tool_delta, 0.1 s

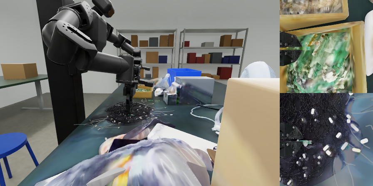R -61 300 745, -5 100 8, -17 7 -98, 8. L -34 261 1272, -1 100 0, -10 0 -99, 8. Camera 323, 0 24 97, 100 0 0

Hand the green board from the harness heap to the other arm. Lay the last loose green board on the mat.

R504492481503503488494 L506505477500501500495
